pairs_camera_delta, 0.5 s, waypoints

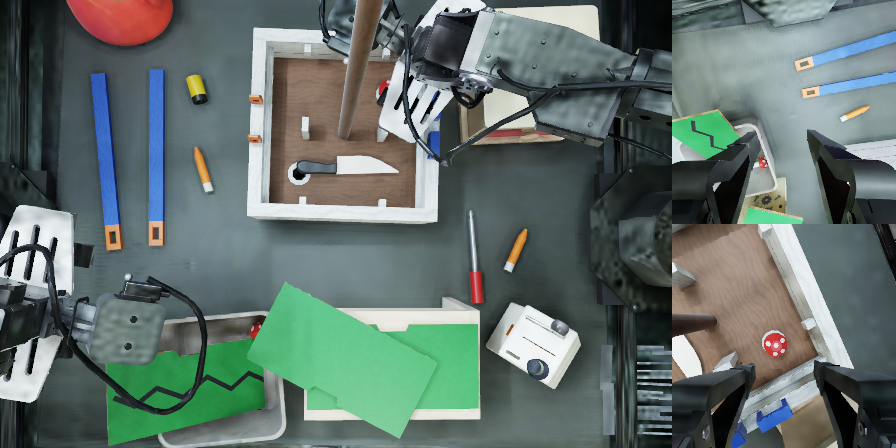R 83 -172 579, -16 -21 96, 47 -88 -11, 47. L -254 62 485, -3 3 100, 18 -98 4, 42. Camera 701, 3 -3 -100

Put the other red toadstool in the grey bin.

R: position x=-2 y=+4 z=+19 rotation rx=-0.5 ry=-0.2 rz=-0.3 grip=+1 | L: position x=+0 y=+0 z=+0 rotation rx=+0.0 ry=+0.0 rz=+0.1 grip=+1
